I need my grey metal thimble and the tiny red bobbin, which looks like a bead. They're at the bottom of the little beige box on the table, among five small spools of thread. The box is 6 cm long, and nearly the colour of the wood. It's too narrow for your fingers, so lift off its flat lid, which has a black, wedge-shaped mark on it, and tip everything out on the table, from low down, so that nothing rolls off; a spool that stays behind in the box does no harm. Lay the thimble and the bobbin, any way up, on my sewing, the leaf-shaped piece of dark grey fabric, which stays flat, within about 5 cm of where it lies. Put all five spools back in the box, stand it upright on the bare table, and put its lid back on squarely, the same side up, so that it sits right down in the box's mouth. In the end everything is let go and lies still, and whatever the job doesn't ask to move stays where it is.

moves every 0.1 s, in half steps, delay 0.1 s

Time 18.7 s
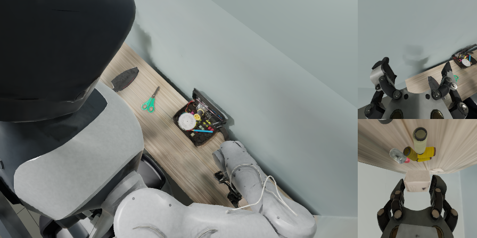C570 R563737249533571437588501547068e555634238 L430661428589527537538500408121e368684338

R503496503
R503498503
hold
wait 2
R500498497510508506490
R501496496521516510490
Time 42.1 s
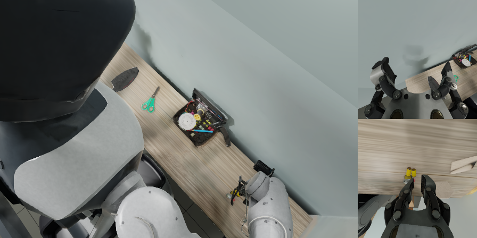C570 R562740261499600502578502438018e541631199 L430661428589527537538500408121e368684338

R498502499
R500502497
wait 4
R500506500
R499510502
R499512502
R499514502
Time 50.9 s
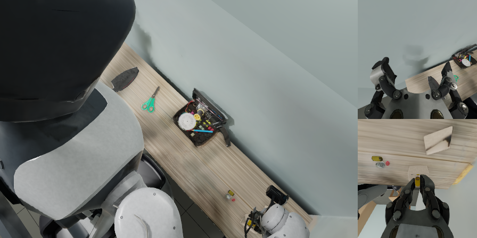C570 R571734233499600501578501438012e529627186 L430661428589527537538500408121e368684338

Re503492503
hold
hold
R502498504
hold
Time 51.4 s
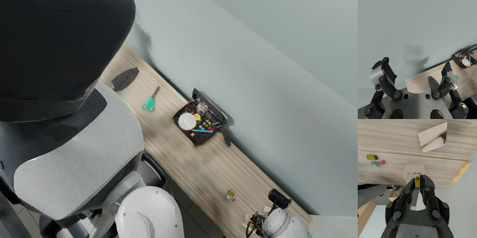C570 R571734233499600501578501438012e528626185 L430661428589527537538500408121e368684338

hold
hold
hold
R499508502
R499516502
R498514499500500500514
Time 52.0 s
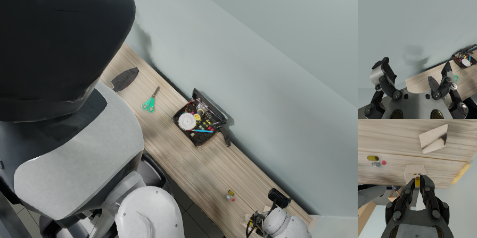C570 R571735234500600502579501438012e529626186 L430661428589527537538500408121e368684338

R498508496499502502507
R496486502497494500500
R492466509498486499500
R486474528501466498500
R483494535503450500500
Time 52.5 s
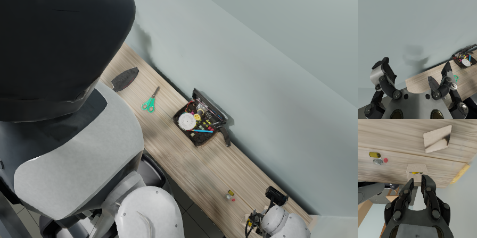C570 R570732235500600500585500448019e529626186 L430661428589527537538500408121e368684338

R475508541502442501500
R473510543500442500500
R469510545500440500500
R469510545500440500500
R468512543499440502500
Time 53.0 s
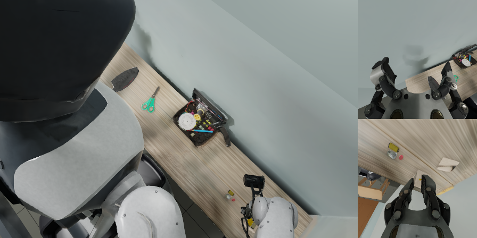C570 R564733246500600500600500499019e532627189 L430661428589527537538500408121e368684338

R468512543500440503500
R468512543500440503500
R469512539500442500500
R471514536500444500500
R472516532499446502500
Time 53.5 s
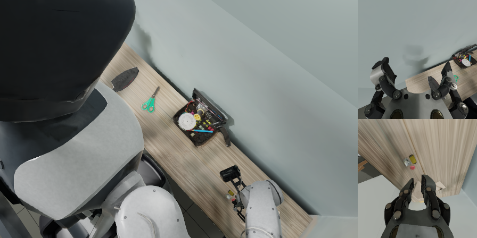C570 R557736256500600500586500550019e537630194 L430661428589527537538500408121e368684338

R473524535499456502500
R470532540500466503500
R479524524500482503500
R490510505
R498504496
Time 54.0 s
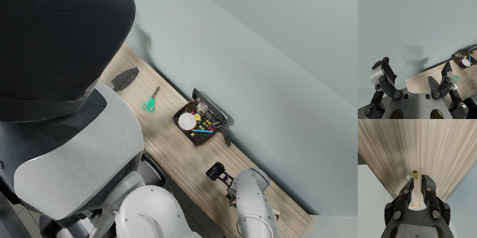C570 R553741263499600500571501570019e541633200 L430661428589527537538500408121e368684338

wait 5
R500504500
R498510499500496500500
R497512497
R498514496499496502500
R498514496500494500500
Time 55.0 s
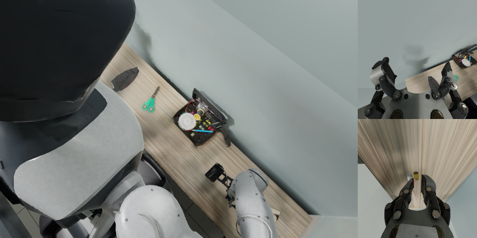C570 R552743262499600500570501571019e542633200 L430661428589527537538500408121e368684338

R498508499
R496508499
R499510502
R500514500
R500514500
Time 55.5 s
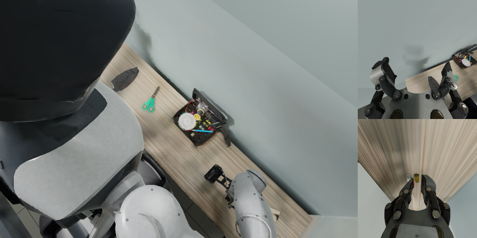C570 R552746262499600500569501573019e542634201 L430661428589527537538500408121e368684338

R498512499
R497512500
R499508502499500502482
R500506500499500502482
R500502500500500500488
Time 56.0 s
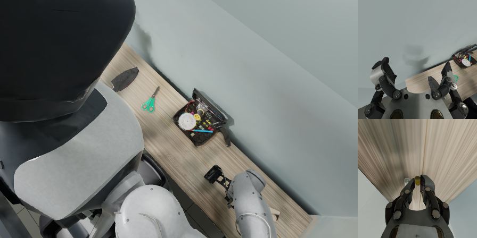C570 R552748262499600499569501573013e543634202 L430661428589527537538500408121e368684338

R500502500500500500488
R500500500500500500488
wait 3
R502468494500502500490
R505436491500506500490
R514442491501530498490
R518464489503552497490
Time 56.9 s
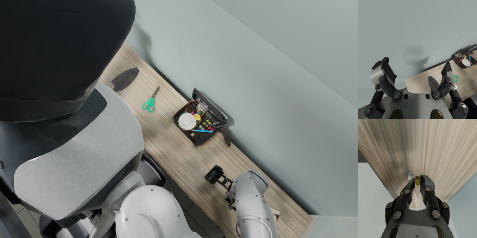C570 R552740260498600499575502566013e540632198 L430661428589527537538500408121e368684338

R518480479501560498490
R518482476501562498490
R521484473498564499490
R521484473498562499490
R522484474501562498490
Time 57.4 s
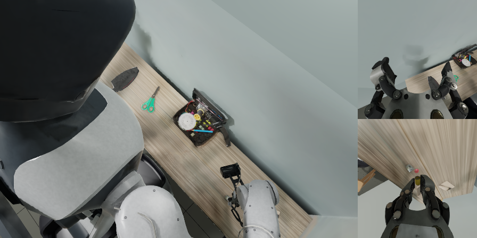C570 R556736254498600500599502515013e536629193 L430661428589527537538500408121e368684338

R522486471501562498490
R523488470498562499490
R522488471498562499490
R528490461501560498490
R534490445501558498490
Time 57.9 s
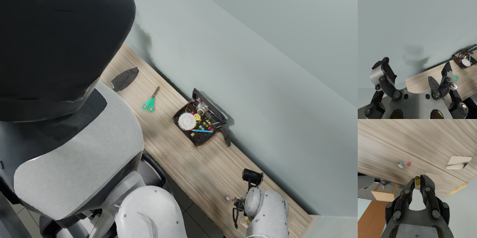C570 R560734246498600501592502460013e532627189 L430661428589527537538500408121e368684338

R537496442500546497490
R533500449501536498490e489482491
R519500472500518500490e498486499
R506500484
hold
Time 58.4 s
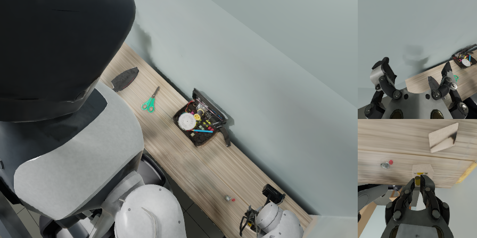C570 R566734236499600501578501438013e529625186 L430661428589527537538500408121e368684338

hold
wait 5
R502508501
R502516501
R500514500500502500514
R497508497500502500507
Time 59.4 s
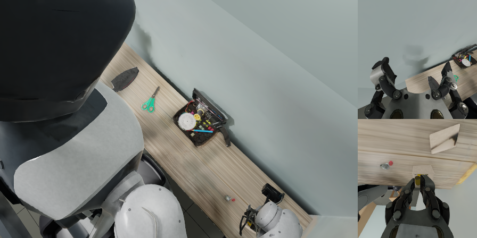C570 R567735237500600501578501438018e530625187 L430661428589527537538500408121e368684338

R508486499500496500500
R518470500500492500500
R547484509501486498540
R566508515501480498540
R559516514500484500540
